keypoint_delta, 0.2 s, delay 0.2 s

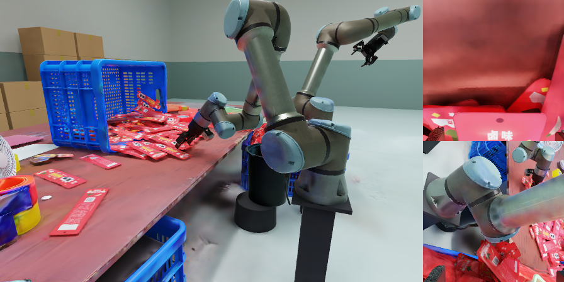R 862 -55 1545, -75 57 -33, -65 -72 24, 88. L -142 352 1152, -56 75 34, -52 -1 -85, 87. Camera 790, 0 28 96, 100 0 0

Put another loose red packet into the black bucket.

R500500500497497501503503499 L500503500521500534479500466
